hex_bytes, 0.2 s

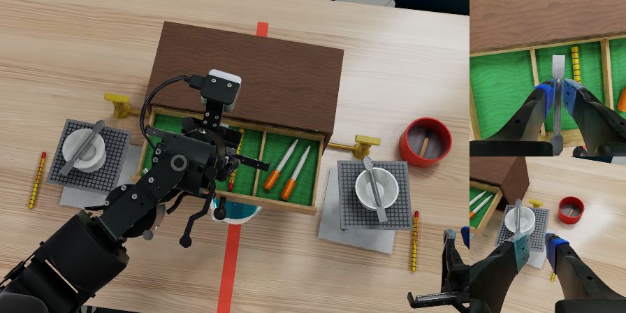R 261 648 119, -9 51 86, 99 0 11, 13. L -23 749 273, 15 87 46, 95 0 -31, 6. Camera 899, 0 95 31, 100 0 0

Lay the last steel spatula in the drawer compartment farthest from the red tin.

800800800800800800DCB81B6417FB88583A724FFF
